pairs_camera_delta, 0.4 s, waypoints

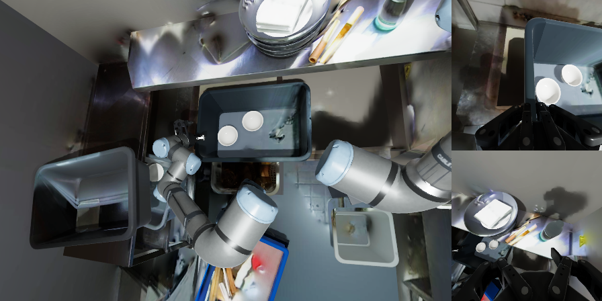R 372 -362 486, 12 -27 96, 92 -32 -21, 87. L -123 -75 1171, 43 -21 88, 89 -5 -45, 11. Camera 1206, -29 -21 -93

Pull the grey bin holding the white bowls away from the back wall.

L: position x=-44 y=+32 z=+9 rotation rx=+0.5 ry=-0.2 rz=+0.2 grip=-10
